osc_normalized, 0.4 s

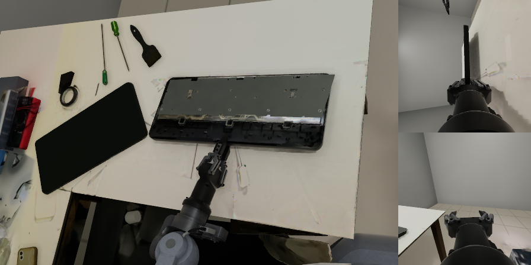R 542 -201 133, 96 16 -23, 16 -99 0, 90. L 359 347 50, 95 -24 -22, -22 2 -97, 20. Camera 129 -18 884, 25 45 -85, 10 -89 -45

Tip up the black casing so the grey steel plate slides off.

[0.000, 0.000, 0.000, 0.000, 0.000, 0.000, -1.00, 0.257, -0.022, 0.059, 0.006, 0.098, 0.016, 1.00]
